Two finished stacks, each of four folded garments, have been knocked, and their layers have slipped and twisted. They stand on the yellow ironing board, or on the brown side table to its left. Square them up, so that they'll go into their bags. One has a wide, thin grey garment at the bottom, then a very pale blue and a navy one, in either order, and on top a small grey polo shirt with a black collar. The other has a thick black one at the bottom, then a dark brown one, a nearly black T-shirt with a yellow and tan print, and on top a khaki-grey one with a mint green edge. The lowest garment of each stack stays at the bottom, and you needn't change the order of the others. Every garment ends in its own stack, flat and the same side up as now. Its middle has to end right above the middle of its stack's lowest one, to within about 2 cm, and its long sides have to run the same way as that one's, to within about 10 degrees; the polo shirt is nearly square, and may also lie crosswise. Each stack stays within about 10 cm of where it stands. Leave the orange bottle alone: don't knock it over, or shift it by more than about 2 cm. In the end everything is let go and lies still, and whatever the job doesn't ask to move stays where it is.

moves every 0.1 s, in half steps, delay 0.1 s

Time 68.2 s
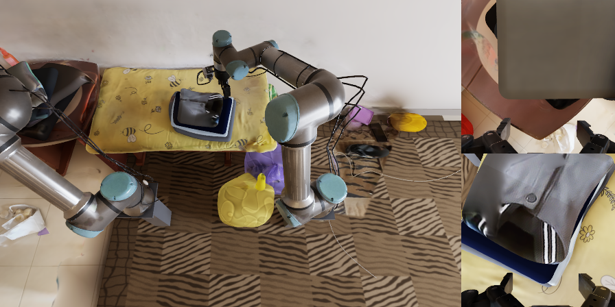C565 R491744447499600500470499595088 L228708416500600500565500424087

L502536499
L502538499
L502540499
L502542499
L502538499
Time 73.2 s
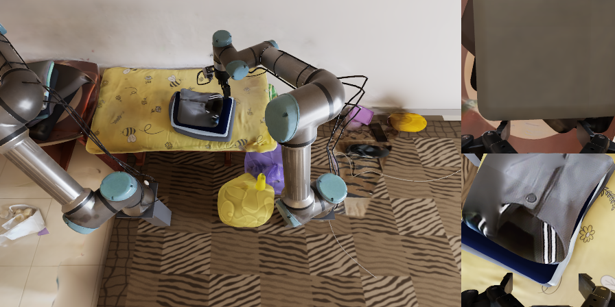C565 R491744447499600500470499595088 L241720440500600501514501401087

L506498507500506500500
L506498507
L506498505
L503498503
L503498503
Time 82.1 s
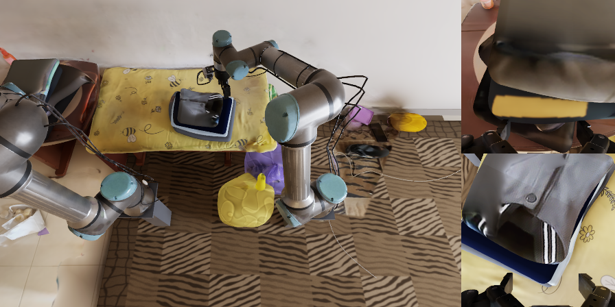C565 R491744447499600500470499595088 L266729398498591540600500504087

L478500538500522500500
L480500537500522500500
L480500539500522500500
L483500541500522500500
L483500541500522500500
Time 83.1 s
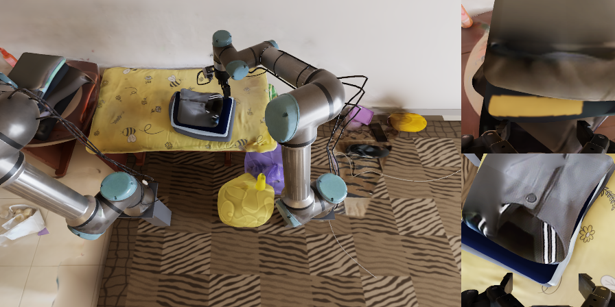C565 R491744447499600500470499595088 L260729409507592540598501481087

L490500543500522500500
L490500543500522500500
L490500543500522500500
L491500542499524498500
L493500540499520498500
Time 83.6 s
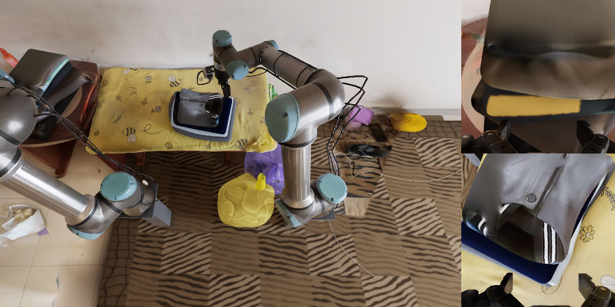C565 R491744447499600500470499595088 L258729415512592538595501469087

L496500535499518498500
L498500528502514499500
L498500521502510499500
L496498507502506499500
L495494497
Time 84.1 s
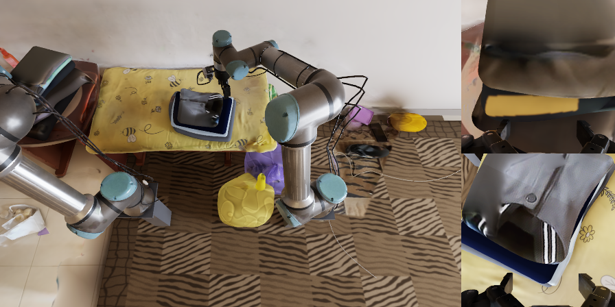C565 R491744447499600500470499595088 L258728419515592537592501462087

L493478492
L492462488
L494422487
L495384491
L496354493
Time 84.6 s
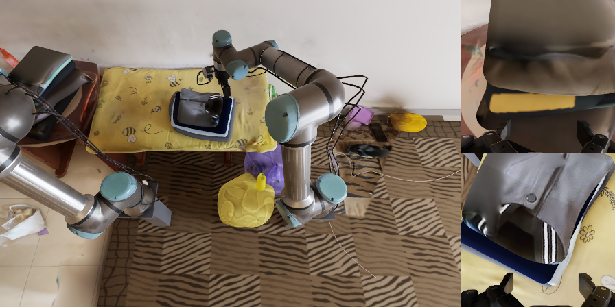C565 R491744447499600500470499595088 L257724418516591537592501461087

L498336494
L499370496
L499408498
L499446498
L500472500
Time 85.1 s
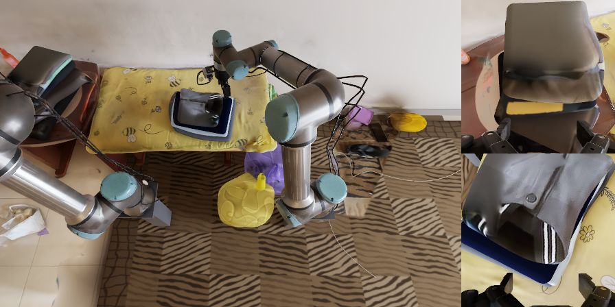C565 R491744447499600500470499595088 L257704418516591537592501461087

L500486500
L500492500
L500494500
hold
hold
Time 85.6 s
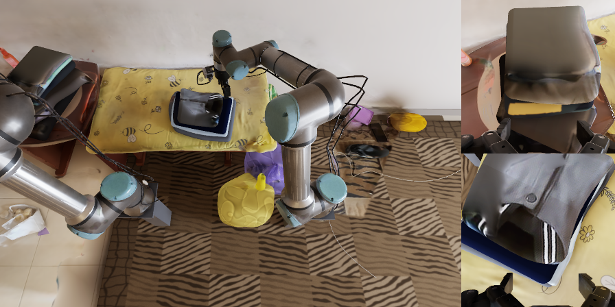C565 R491744447499600500470499595088 L257702417516591538592501461087

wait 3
L505504517496500501500
L516508562489500505500
L536512631478496511500
L565514706470494517500
L599512775466490527500
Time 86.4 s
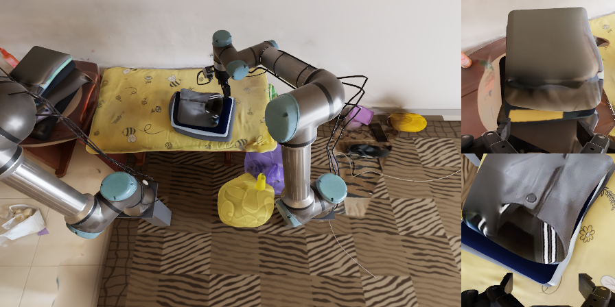C565 R491744447499600500470499595088 L259702427513594533592501461087

L588510730471492523500
L620504761475488530500
L594502691484492523500
L624496718486488529500
L646490728491488532500
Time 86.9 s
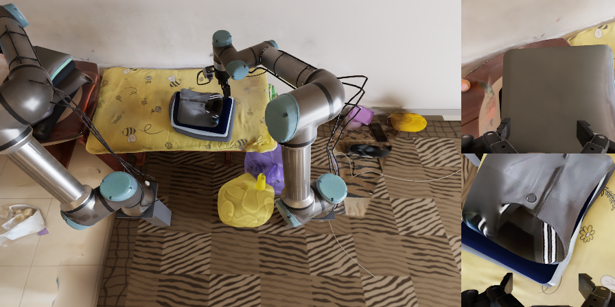C565 R491744447499600500470499595088 L272703459500598521593508465087

L623492685493490527500
L631490676497490526500
L609492637498492521500
L578494596500494515500
L551498560501496510500
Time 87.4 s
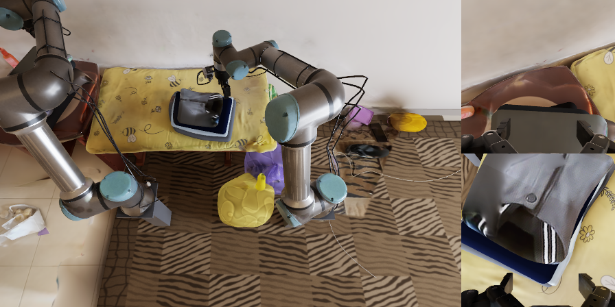C565 R491744447499600500470499595088 L290701487485597517593519469087

L529500533
L513502517
L507504510
L504504505
L501504504
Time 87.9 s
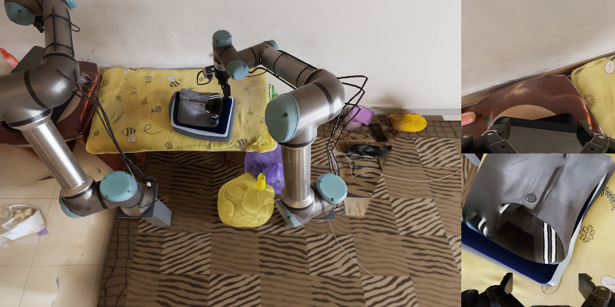C565 R491744447499600500470499595088 L295701492482597518593523470087

hold
hold
hold
hold
hold
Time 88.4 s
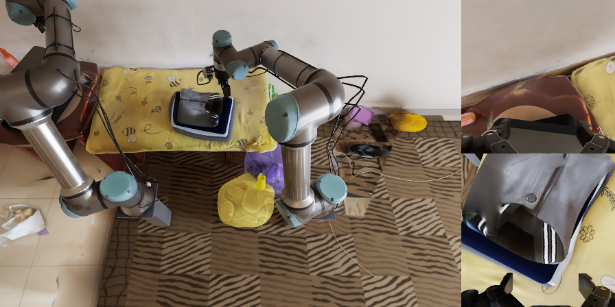C565 R491744447499600500470499595088 L295701493482597517593523471087

L498510501495500497500
L499522502493500496500
L497534503490500495500
L497536503492500494500
L499540502490500495500
L500542500490500495500
L500546500490500493500
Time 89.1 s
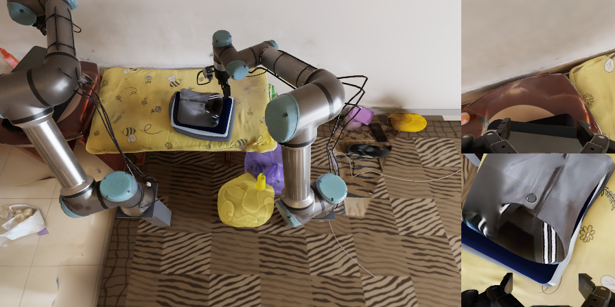C565 R491744447499600500470499595088 L295706494484598513593519470087

L499548498490500493500
L499542498490500495500
L499542498490500495500
L499542498490500495500
L501546498490500495500
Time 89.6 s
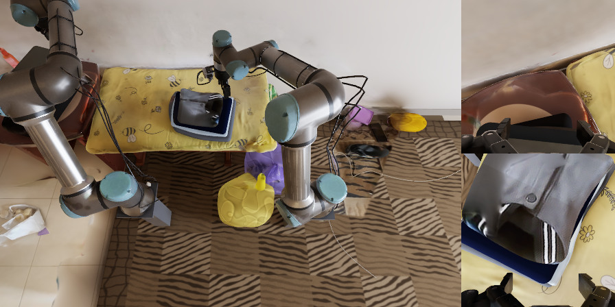C565 R491744447499600500470499595088 L295712494487599508594515469087

L501548498490500493500
L501542498490500495500
L499542498490500495500
L499542498490500495500
L499546498490500495500
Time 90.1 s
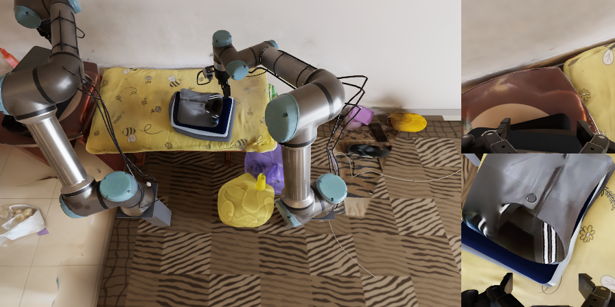C565 R491744447499600500470499595088 L295719493490599503594510468087

L501548498490500493500
L501542498490500495500
L501540496490500495500
L499536496490500495500
L498530492493500496500
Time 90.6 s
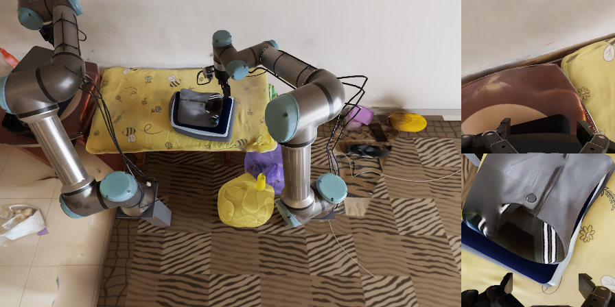C565 R491744447499600500470499595088 L295725493493600498594506468087

L497524490493500496500
L495514483493500496500
L493506475493500496500
L490500467493500496500
L487498464492500494500
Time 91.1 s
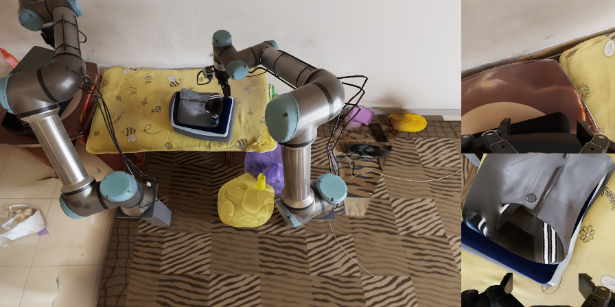C565 R491744447499600500470499595088 L295728491495600494595503468087

L493496462494506495500
L499494463495510497500
L506494465498514499500
L512496463498516501500
L512498463500518500500
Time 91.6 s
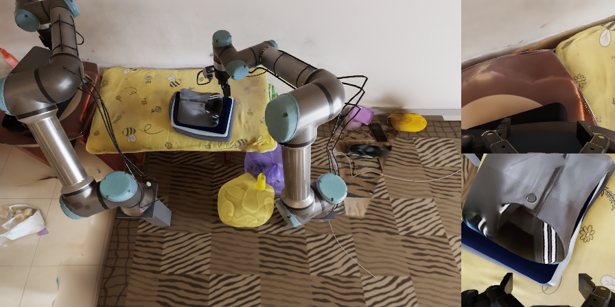C565 R491744447499600500470499595088 L294728486497600491593500465087

L513498465500518500500
L515498464500520500500
L515498464500520500500
L513498465500520500500
L513496465501520502500
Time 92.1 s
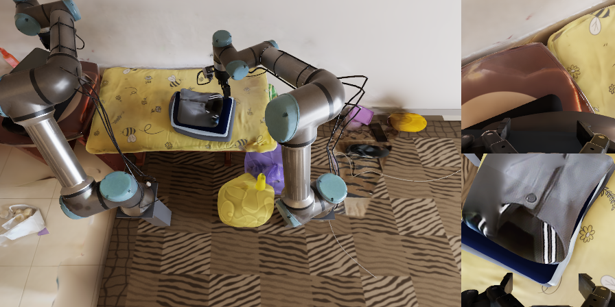C565 R491744447499600500470499595088 L296728481496600492590500456087

L511496468501518502500
L510496470501516502500
L508498477500512500500
L505498482500510500500
L510496497500506500500
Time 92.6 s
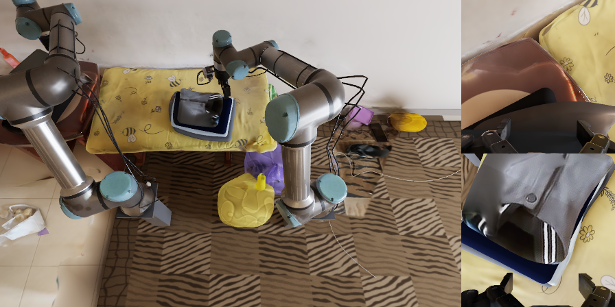C565 R491744447499600500470499595088 L298728477495600492586500448087

L514494511
L519492522
L522492531
L519478530
L518464526
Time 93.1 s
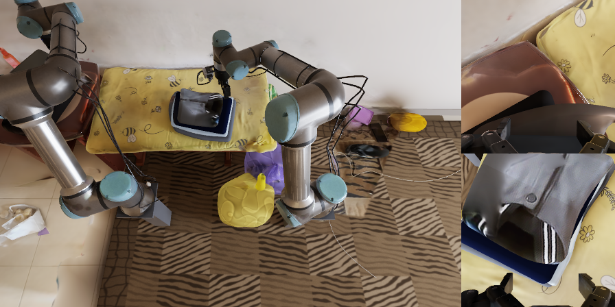C565 R491744447499600500470499595088 L299727479495600492584500446087

L512422519505500503500
L508388514510500505500
L505358509515500508500
L504334507520500511500
L503368503515500510500
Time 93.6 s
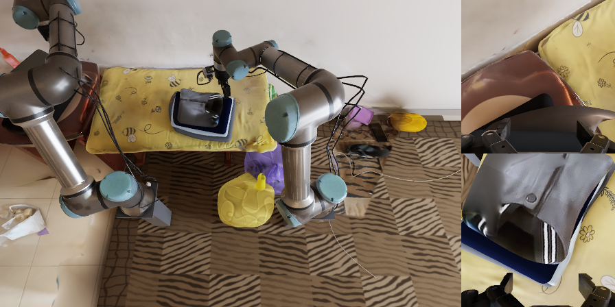C565 R491744447499600500470499595088 L301714482493600496584504446087

L502406501512500507500
L502444499507500504500
L502470499
L502482499
L502490499
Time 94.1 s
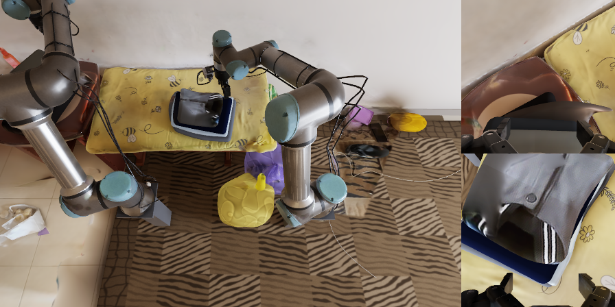C565 R491744447499600500470499595088 L301703482490599501584509447087

L501492498
L499496498
hold
hold
hold
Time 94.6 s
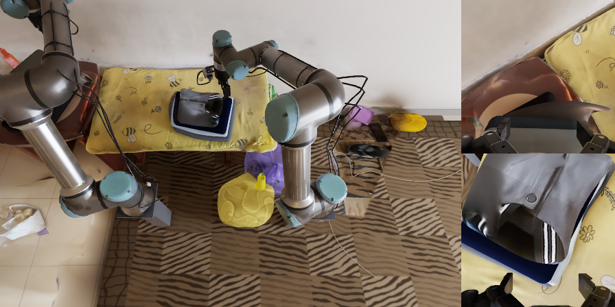C565 R491744447499600500470499595088 L301702482490599502584510447087

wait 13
L496500501500506500500
L488500503500512500500
L478500504500520500500
L468498505500528500500
L458494506500536500500
L448494507501544502500
L440494507501552502500
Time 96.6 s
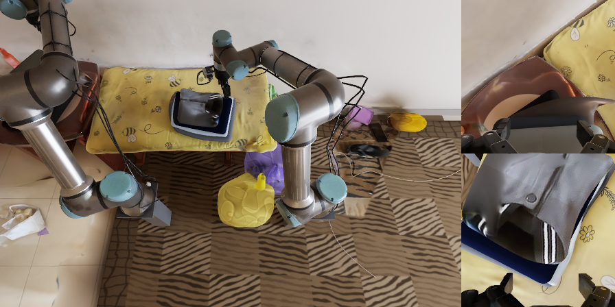C565 R491744447499600500470499595088 L298702482490599502578509438087

L431496506501560502500
L424496505501564504500
L418496503501570504500
L413496503500572506500
L411496501500576506500
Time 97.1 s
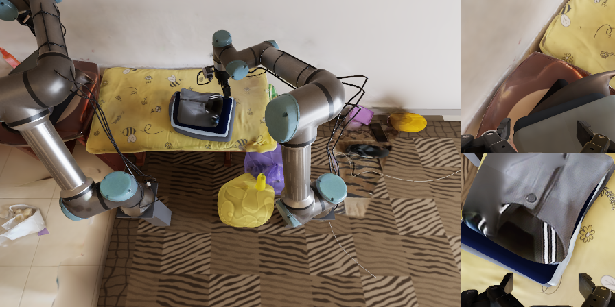C565 R491744447499600500470499595088 L286702483490599506552510415087

L408496498500578508500
L405496497500578508500
L405498495501578510500
L406498492501578510500
L407498490499576511500
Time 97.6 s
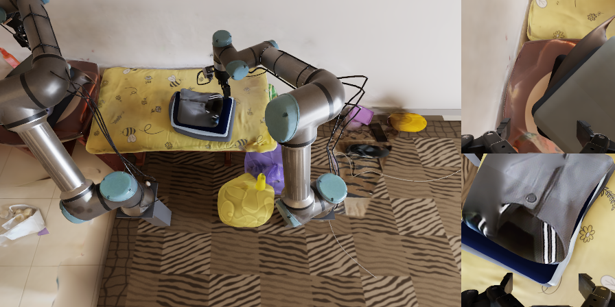C565 R491744447499600500470499595088 L272702483489599510513511402087

L409498487500574513500
L413498486500570513500
L417498487500566513500
L423498485499562511500
L430498487499556511500
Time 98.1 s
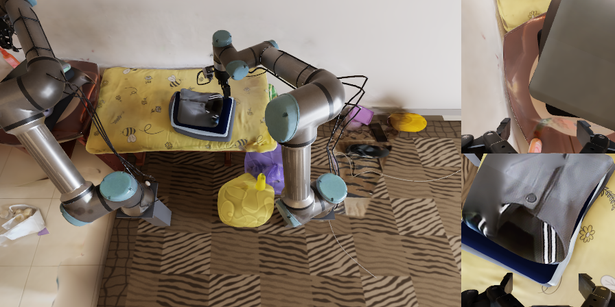C565 R491744447499600500470499595088 L259702481488598514476511403087

L438498487499550511500
L449498488498542509500
L459498489500534506500
L471498492499524504500
L480498495501516504500
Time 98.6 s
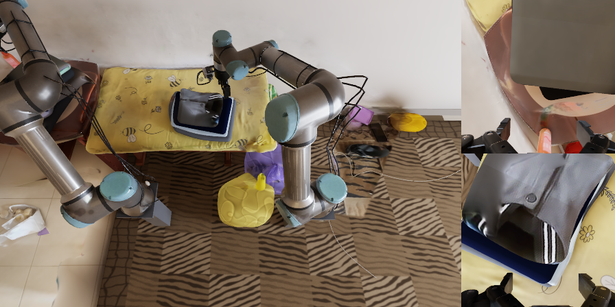C565 R491744447499600500470499595088 L252702479487598516456508411087

L489498497501508502500
L494498500
L496498501
hold
hold
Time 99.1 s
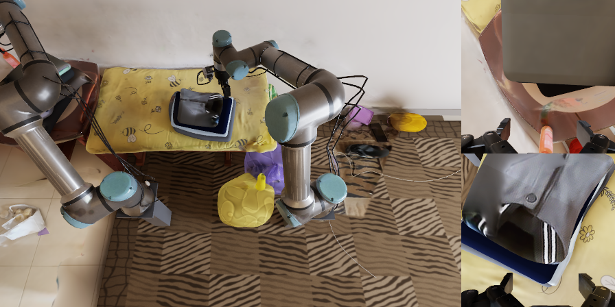C565 R491744447499600500470499595088 L250702478487598517451508413087

hold
hold
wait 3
L502512501
L502524501497500497500
L505536503494500495500
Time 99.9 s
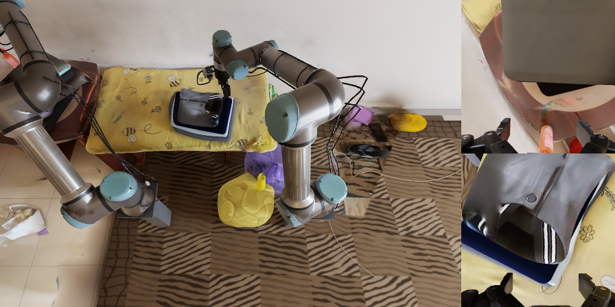C565 R491744447499600500470499595088 L250702478487598517451508413087

L506534505494500495500
L503542503494500495500
L503542503494500495500
L503544503494500495500
L502548501494500493500
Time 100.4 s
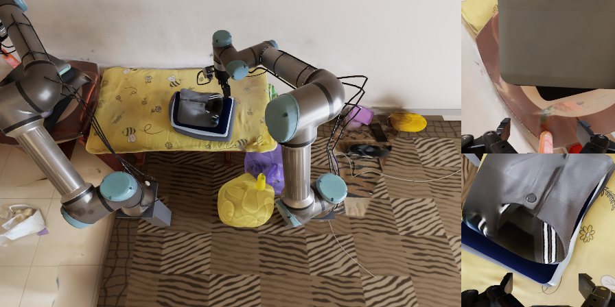C565 R491744447499600500470499595088 L250707479489598514451507413087

L502542501494500495500
L502542499494500493500
L502542499494500495500
L500544500494500493500
L500548500494500493500
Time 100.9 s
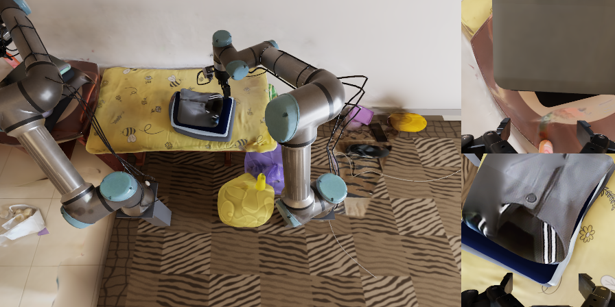C565 R491744447499600500470499595088 L250714479492599511452506413087

L500540500494500495500
L500540500494500495500
L500540500494500495500
L500544500494500493500
L500546500494500493500
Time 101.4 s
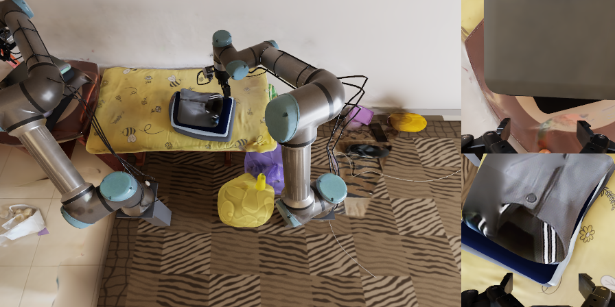C565 R491744447499600500470499595088 L250720479494600508452504413087

L500540500494502495500
L501538498494502495500
L501536498494502495500
L505528496494500495500
L507522496
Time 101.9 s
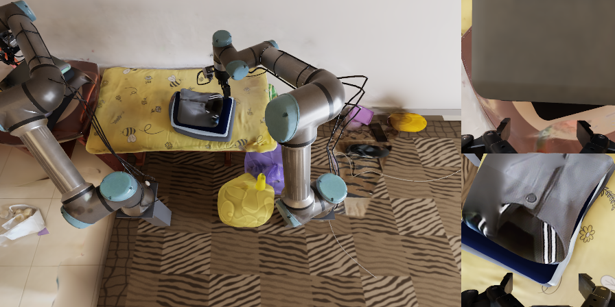C565 R491744447499600500470499595088 L251727479498600505451503413087

L514514492
L522508489497500497500
L527504486494500495500
L531496485
L536496487497506497500
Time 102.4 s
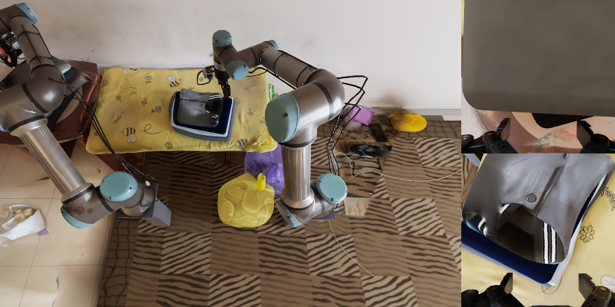C565 R491744447499600500470499595088 L253729477499600503452502412087

L539496491498512499500
L541496496498518499500
L543496498500522500500
L544496500500524500500
L544496500500524500500
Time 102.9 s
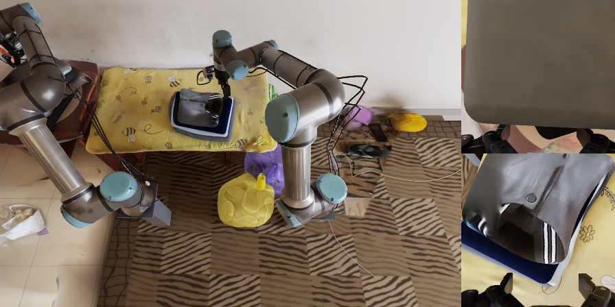C565 R491744447499600500470499595088 L258729476501600501447501415087

L539496499500522500500
L535496498500520500500
L527496498500514500500
L520498498500512500500
L506496507500508500500
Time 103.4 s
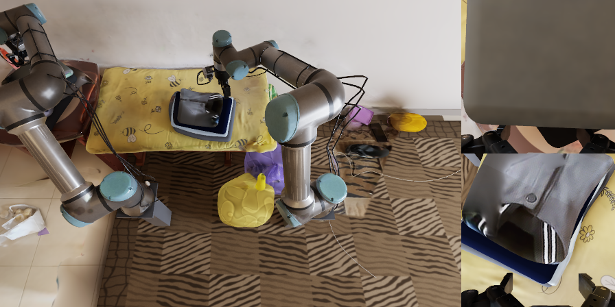C565 R491744447499600500470499595088 L264729476501600501438501422087

L493494512
L483492520
L476494524
L477478521
L478462517
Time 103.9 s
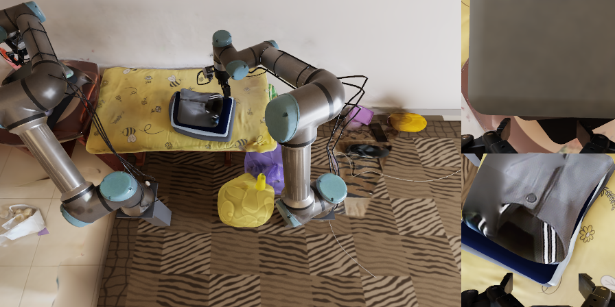C565 R491744447499600500470499595088 L262728478501600501436501423087

L483422513508500506500
L488388510514500513500
L492360507522500517500
L493336506525500522500
L495366506522500519500
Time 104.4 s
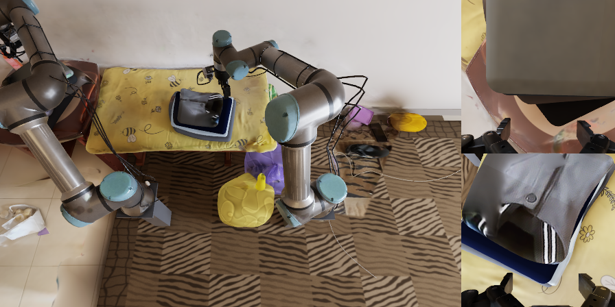C565 R491744447499600500470499595088 L259714480496600507436503423087

L499408502514500513500
L501444502509500508500
L502470499
L502484499
L502490499
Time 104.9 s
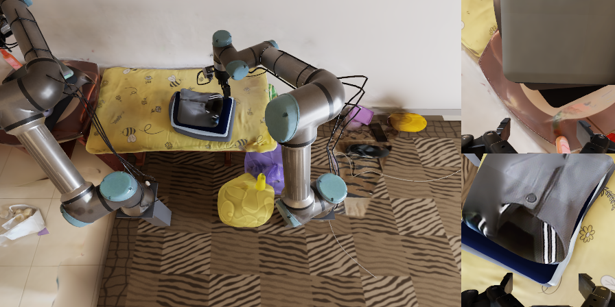C565 R491744447499600500470499595088 L259703480491599513436504423087

L502494499
L501498502
hold
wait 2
L504502501498504501500
L518504505497512503500
